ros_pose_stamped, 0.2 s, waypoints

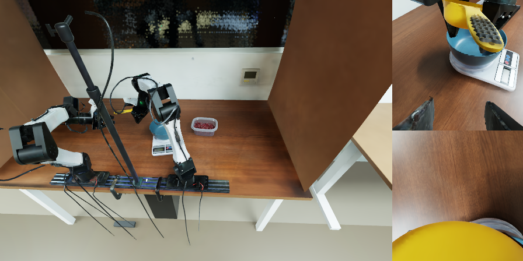R 300 37 180, -4 34 -94, 98 -19 -10, 59. L 239 166 218, 47 -77 -43, -85 -53 1, 45. Camera -454 -335 817, 72 6 -69, 6 -100 -2
right_pose: {position: {x: 0.3004, y: 0.0368, z: 0.1801}, orientation: {x: -0.765, y: -0.621, z: -0.093, w: 0.144}}
right_gripper: {position: 0.0590}
left_pose: {position: {x: 0.2391, y: 0.1661, z: 0.2184}, orientation: {x: 0.741, y: -0.410, z: 0.463, w: 0.262}}
left_gripper: {position: 0.0447}

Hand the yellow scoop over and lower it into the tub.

right_pose: {position: {x: 0.3059, y: 0.0367, z: 0.1623}, orientation: {x: -0.777, y: -0.617, z: -0.061, w: 0.109}}
right_gripper: {position: 0.0448}
left_pose: {position: {x: 0.2391, y: 0.1662, z: 0.2184}, orientation: {x: 0.741, y: -0.410, z: 0.463, w: 0.262}}
left_gripper: {position: 0.0448}
